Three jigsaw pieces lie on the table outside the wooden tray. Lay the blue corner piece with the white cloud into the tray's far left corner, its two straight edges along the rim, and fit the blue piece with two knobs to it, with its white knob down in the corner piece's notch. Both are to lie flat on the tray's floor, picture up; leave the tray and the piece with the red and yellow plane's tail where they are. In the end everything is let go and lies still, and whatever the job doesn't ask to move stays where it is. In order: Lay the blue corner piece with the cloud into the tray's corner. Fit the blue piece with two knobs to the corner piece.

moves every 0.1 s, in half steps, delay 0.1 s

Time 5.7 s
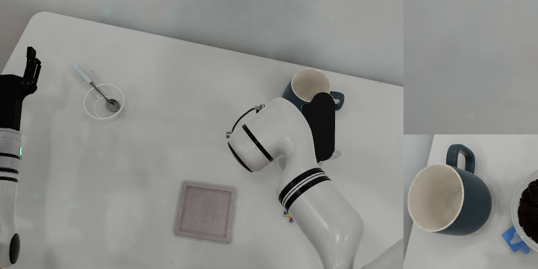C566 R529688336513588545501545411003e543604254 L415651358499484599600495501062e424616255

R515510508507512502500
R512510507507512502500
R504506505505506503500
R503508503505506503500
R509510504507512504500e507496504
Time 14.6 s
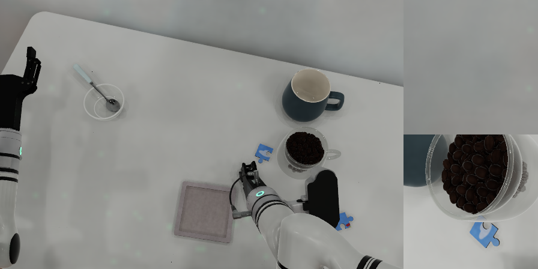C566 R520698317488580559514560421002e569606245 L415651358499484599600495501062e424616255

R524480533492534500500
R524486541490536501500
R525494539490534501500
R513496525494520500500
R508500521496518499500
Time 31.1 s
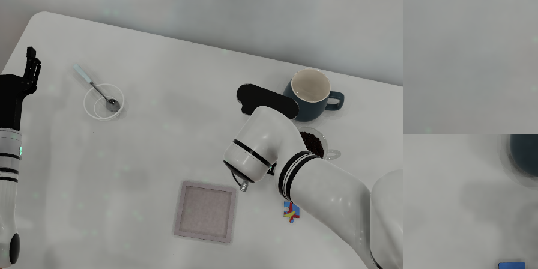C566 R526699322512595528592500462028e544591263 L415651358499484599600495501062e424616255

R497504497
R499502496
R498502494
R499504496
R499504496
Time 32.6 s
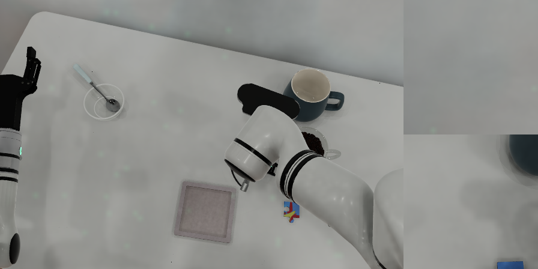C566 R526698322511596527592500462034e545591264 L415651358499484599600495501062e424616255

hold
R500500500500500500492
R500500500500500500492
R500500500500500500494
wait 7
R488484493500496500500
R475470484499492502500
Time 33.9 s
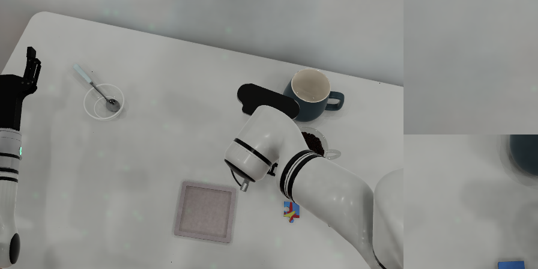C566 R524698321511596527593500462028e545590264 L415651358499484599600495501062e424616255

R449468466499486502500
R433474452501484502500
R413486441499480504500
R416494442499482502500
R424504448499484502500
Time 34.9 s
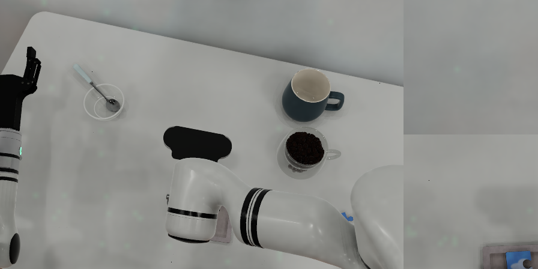C566 R496695302500596527599505484026e541590264 L415651358499484599600495501062e424616255

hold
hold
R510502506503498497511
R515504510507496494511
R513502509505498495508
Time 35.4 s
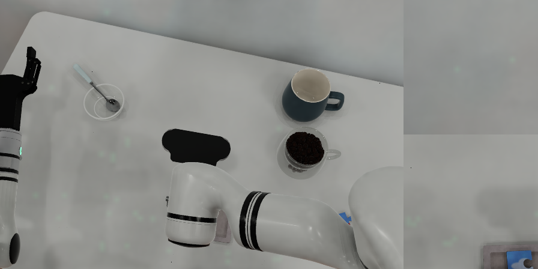C566 R497695302500596529599504485032e541590264 L415651358499484599600495501062e424616255

R508504508503498495500
R511506509505498495500
R509506510507498494500
R504504507
R503504503e502514491
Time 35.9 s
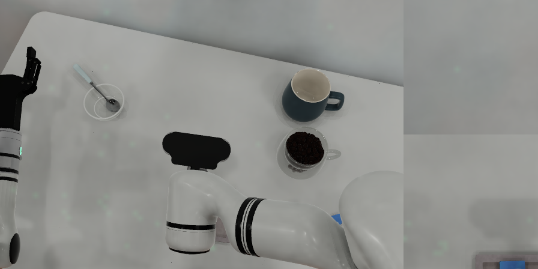C566 R499697304504594533599500487037e539591263 L415651358499484599600495501062e424616255

R501506502e504514491
R503508497
R502504499
hold
R500502500
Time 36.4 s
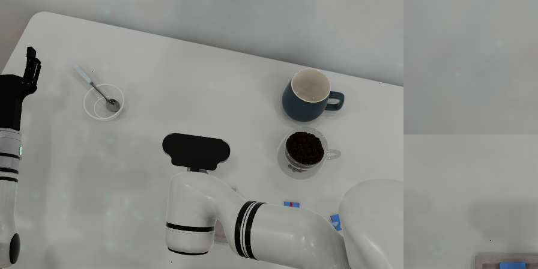C566 R499697305504594533599500487037e539593262 L415651358499484599600495501062e424616255

hold
hold
hold
hold
R500500500500498500489
R500502500500498500489
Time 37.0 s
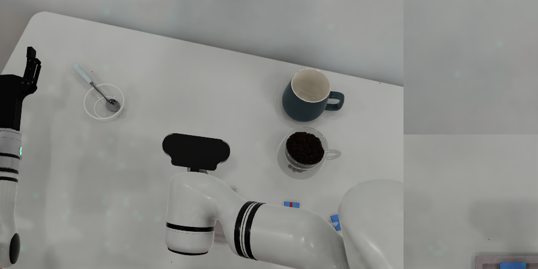C566 R499698305504594533599500487035e539593262 L415651358499484599600495501062e424616255

R500502500500500500493
hold
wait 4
R500498500
R500496500
R501492502
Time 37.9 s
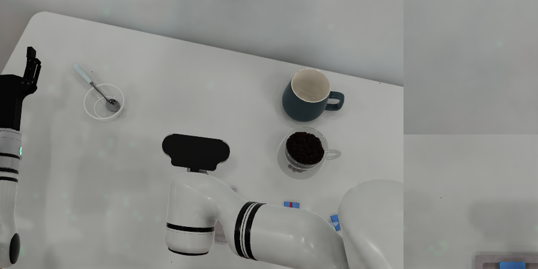C566 R499698304504594533599500488028e539593262 L415651358499484599600495501062e424616255

R501490502
R492492500499502502500
R485496498495502504500
R487498499495500504500
R484498496493502506500
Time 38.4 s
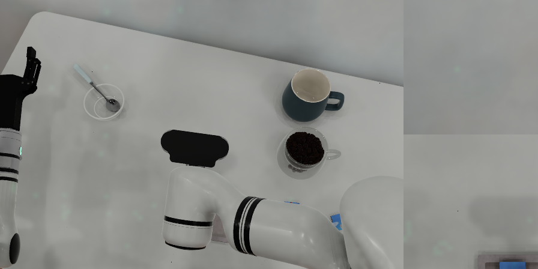C566 R498697304503595531599501487028e539592262 L415651358499484599600495501062e424616255

R482498497490502509500
R483500498490502509500
R492502502495504505500
R498502501
R496502499
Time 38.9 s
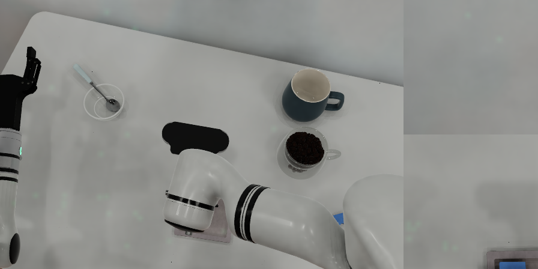C566 R496697304499597525599505485028e539592262 L415651358499484599600495501062e424616255

R496504499
hold
Re497492505
Re497492505
R499496502
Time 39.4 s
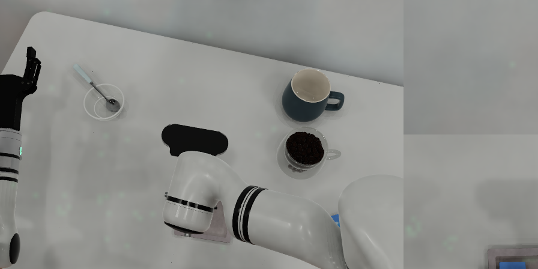C566 R495698304499597525599505485028e538592262 L415651358499484599600495501062e424616255

hold
hold
hold
hold
hold
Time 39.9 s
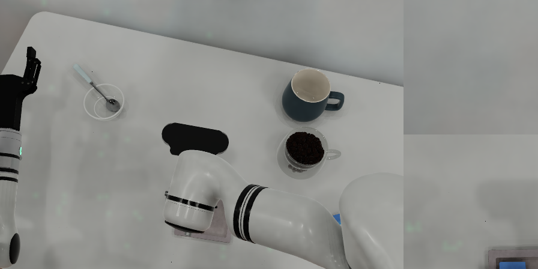C566 R495697304499597525599505485028e538592263 L415651358499484599600495501062e424616255

hold
R498500501500498500509
R500500500500498500509
R500500500500500500507
hold
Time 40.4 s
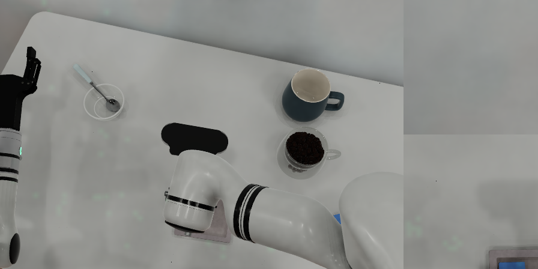C566 R495697304499597525599505485036e539591263 L415651358499484599600495501062e424616255

hold
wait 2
R498498494502500499500
R494496487504500501500
R492498488507498502500
R493498491506498500500
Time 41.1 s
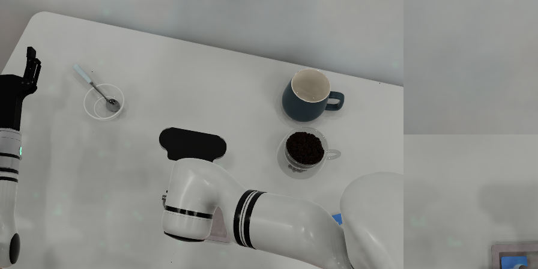C566 R494697302498596527599507485037e539592263 L415651358499484599600495501062e424616255

R496502499
R497504505
R498502507
R495500505
R493500504
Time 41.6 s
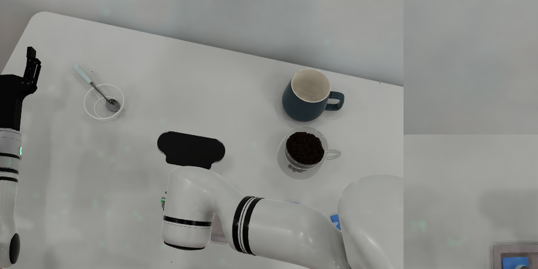C566 R493697303498596529599506486037e539592263 L415651358499484599600495501062e424616255

R493498504
R493498504
R495500505
R495500504
R494500502
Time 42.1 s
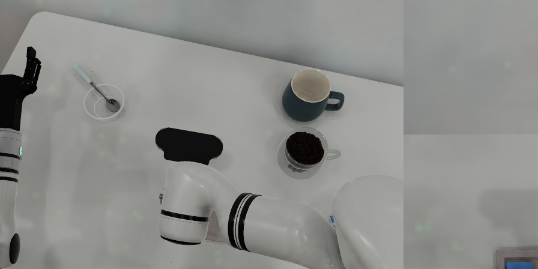C566 R493697304498596529599506486037e537592262 L415651358499484599600495501062e424616255

R492500502
R490500503
R492498502
R496498499
hold
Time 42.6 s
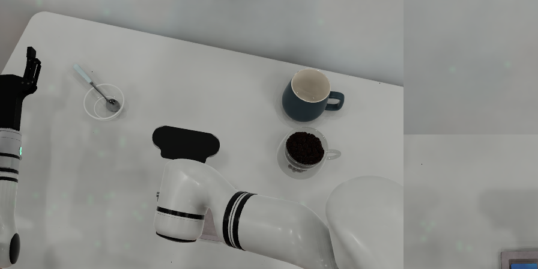C566 R491697305498596529599506486037e536592262 L415651358499484599600495501062e424616255

hold
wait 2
R502498493
R506498486
R510500483
R512502482
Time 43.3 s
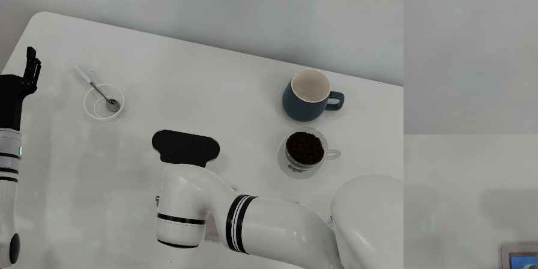C566 R491697302497596529599507486037e537592262 L415651358499484599600495501062e424616255

R507504494
R505506505
R500504508
R495502504
R495500504
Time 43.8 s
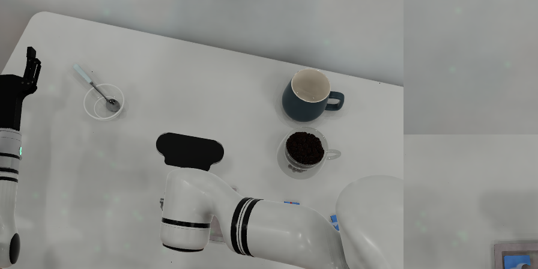C566 R493697302498596529599506486037e538592262 L415651358499484599600495501062e424616255

R497500503
R497500503
R495500504
R495500504
R495500504
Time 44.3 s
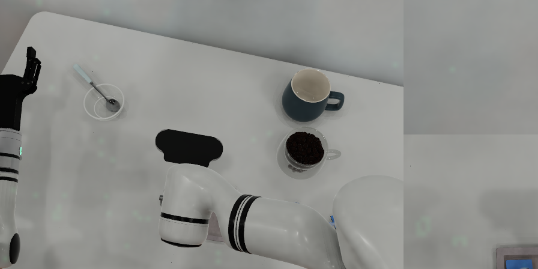C566 R492697304498596529599506486037e537592262 L415651358499484599600495501062e424616255

R493500504
R488500503
R490500501
R495500497
hold
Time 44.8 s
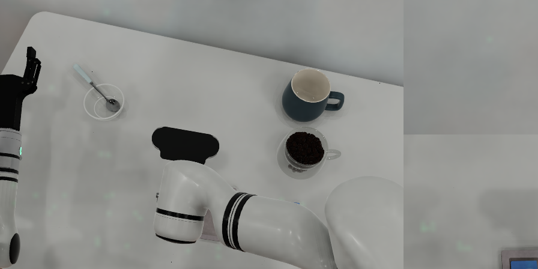C566 R491697304498596529599507486037e536592262 L415651358499484599600495501062e424616255

hold
hold
hold
R505498495
R508496490
R511498489
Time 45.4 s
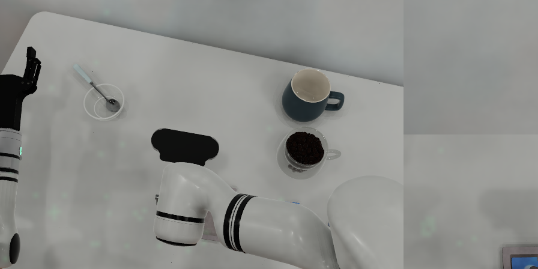C566 R491697303497596529599507486037e537592262 L415651358499484599600495501062e424616255

R511502489
R507504496
R503504503
R500502506
R495500504
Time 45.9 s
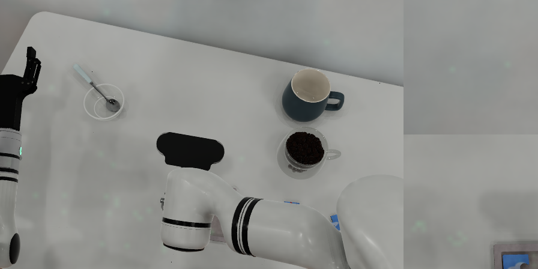C566 R493697303498596529599506486037e538592262 L415651358499484599600495501062e424616255

R493500504
R493500506
R493500504
R493498504
R490498503
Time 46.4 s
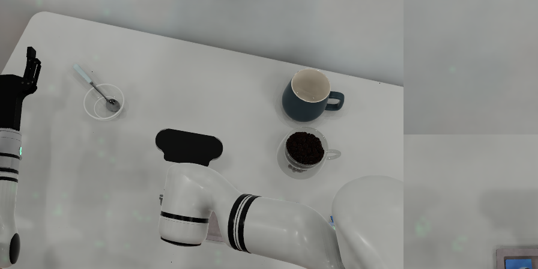C566 R493697304498596529599506486037e537592262 L415651358499484599600495501062e424616255

R488498503
R490500501
R494500500
hold
hold
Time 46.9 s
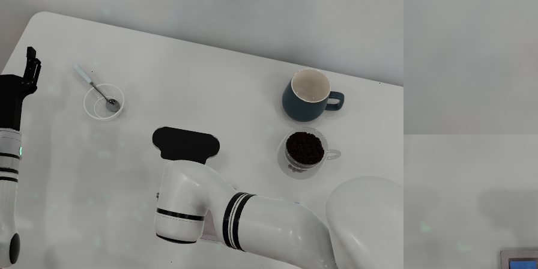C566 R491697304498596529599506486037e536592262 L415651358499484599600495501062e424616255

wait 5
R502498493
R505496486
R511500487
R513502488
R511504495
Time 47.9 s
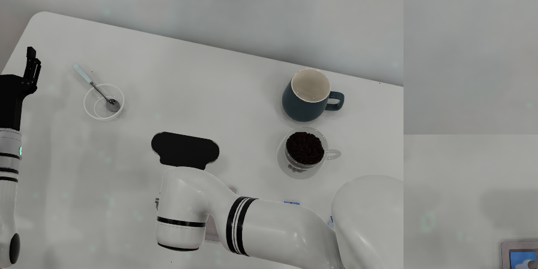C566 R491697302497596529599507486037e537592262 L415651358499484599600495501062e424616255

R508504506
R505502511
R500500506
R497500505
R499500504
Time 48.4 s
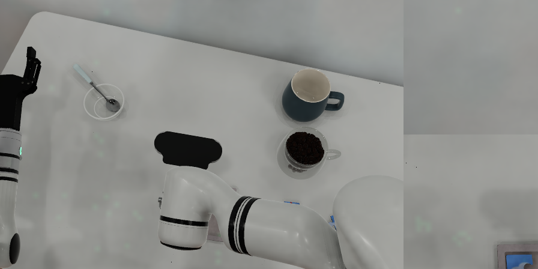C566 R492697303498596529599507486037e538592262 L415651358499484599600495501062e424616255

R499500504
R499500504
R500500506
R500500506
R495500504
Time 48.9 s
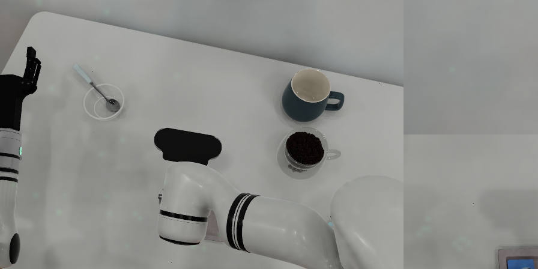C566 R492697304498596529599507486037e537592262 L415651358499484599600495501062e424616255

R490500503
R492500502
hold
hold
hold
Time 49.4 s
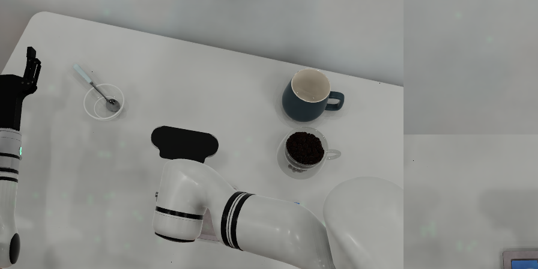C566 R491697305498596529599507486037e536592262 L415651358499484599600495501062e424616255

R499496498501500502507
R499494498501500502507
R504488499502500499505
R506482498
R506482500499488498500
R508482506499476496500
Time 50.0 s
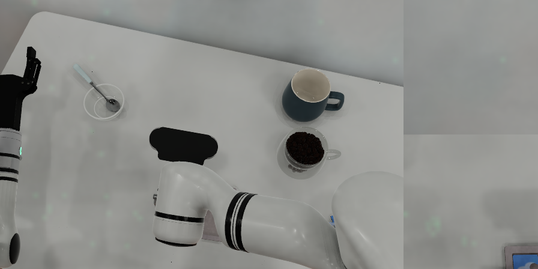C566 R490695303496596529599508488044e538590263 L415651358499484599600495501062e424616255

R518480505499462496500
R525478501501450496500
R544482502501448496500
R555484504498446494500
R573488501498448494500
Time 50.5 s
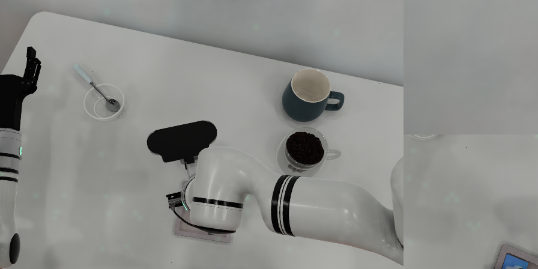C566 R495690303488596525595503531044e550585266 L415651358499484599600495501062e424616255

R581492499499450496500e592492487
R598498496498448494500e597498475
R612502492496450495500
R622502491496452495500
R626502492498452494500
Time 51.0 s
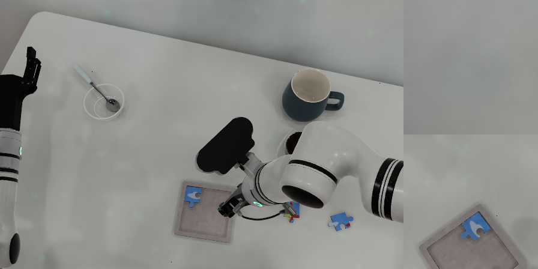C566 R516688301482597516565500576044e571581263 L415651358499484599600495501062e424616255

R634504488498452494500e573498455
R636506488496454495500e562508454
R636512481495456495500
R632512480495456495500
R628512481496454495500
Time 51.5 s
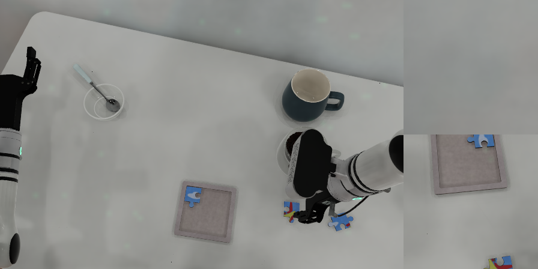C566 R548690299481598506520498598044e585580254 L415651358499484599600495501062e424616255

R623514481496450493500
R599516481496456495500
R570514485495464497500
R539510489496476499500
R519506495498486499500
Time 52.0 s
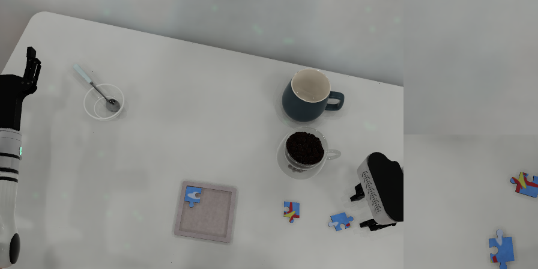C566 R575693296485599496477500597044e584584254 L415651358499484599600495501062e424616255

R503504497500492500500
R501502498
hold
R503500497
R503500497
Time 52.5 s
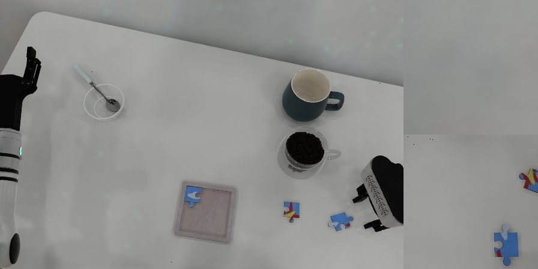C566 R575693296485599496473500596044e583584254 L415651358499484599600495501062e424616255

R505500496
R504500499
hold
hold
hold
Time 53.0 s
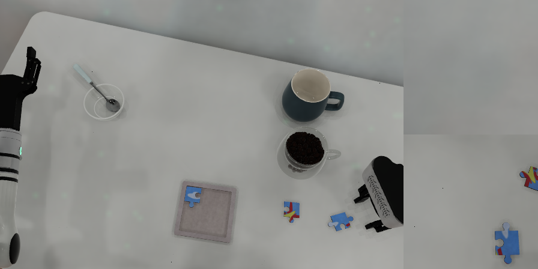C566 R576693296485599496474500596044e583585254 L415651358499484599600495501062e424616255

hold
R491506496
R482510495
R478512494
R478514494
R479514493
R486510495
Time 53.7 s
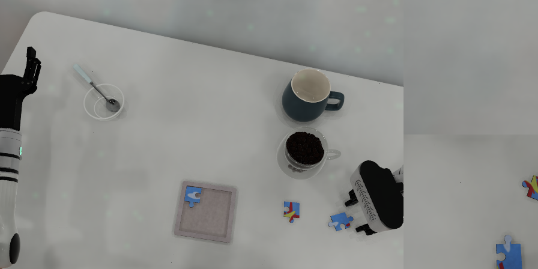C566 R571696295486599496474500596044e583585254 L415651358499484599600495501062e424616255

R489508497
R487508497
R486508495
R491506496
R495506497
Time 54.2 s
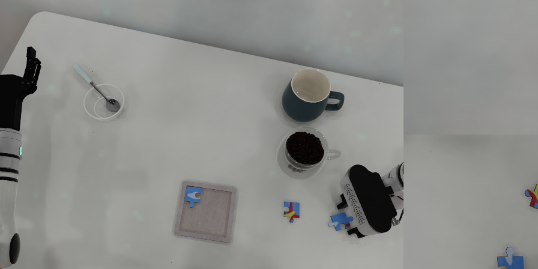C566 R568697294486599496474500596044e583586253 L415651358499484599600495501062e424616255

R498508499
R499508498
R499508498
R498504501
hold
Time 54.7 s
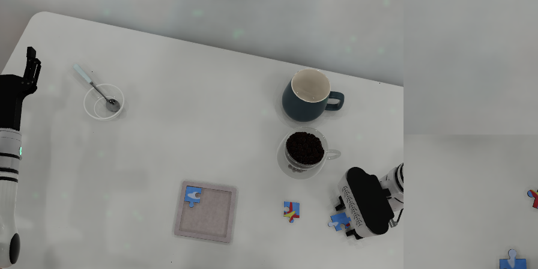C566 R568699293486599496474500596044e582587253 L415651358499484599600495501062e424616255

hold
hold
R498502501500500500482
R498504501500500500482
R499502498498500501489
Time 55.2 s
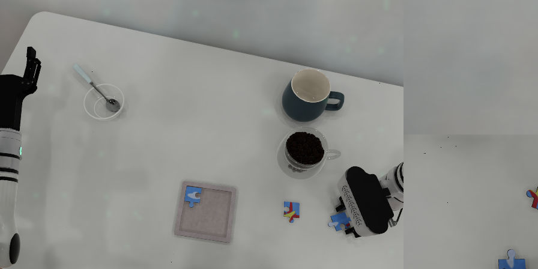C566 R568699294486599496474500596033e582587254 L415651358499484599600495501062e424616255

hold
hold
hold
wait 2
R482488501500504500500
R464474504500508500500
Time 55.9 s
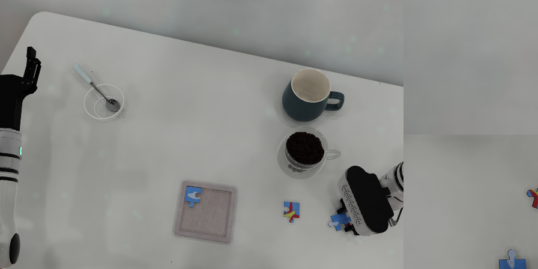C566 R567699293486599495475501597029e581587254 L415651358499484599600495501062e424616255

R431472513502512501500
R409476517502518499500
R389482518502516501500
R389486520502514499500
R387492519502514499500
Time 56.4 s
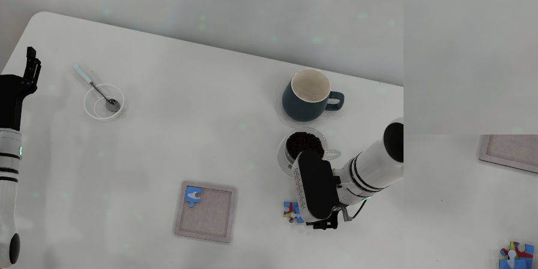C566 R547693296485599498491501600029e579583257 L415651358499484599600495501062e424616255

R383494520502512501500
R383500520502512501500
R384504522502514499500
R398508520500514500500
R411510516501512502500
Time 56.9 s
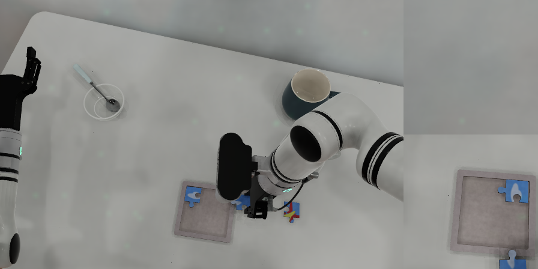C566 R519693301485599501507500600029e563584265 L415651358499484599600495501062e424616255

R439508511500510500500
R458506507500508500500
R480504503
R492502500
hold
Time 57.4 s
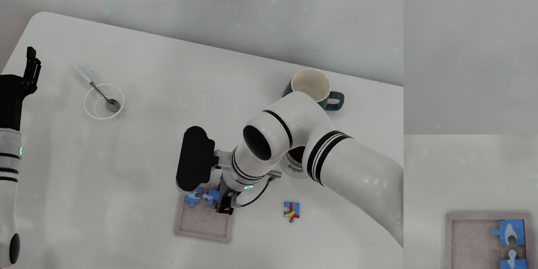C566 R508695303485599503514499599029e551586266 L415651358499484599600495501062e424616255

hold
hold
hold
hold
hold
hold
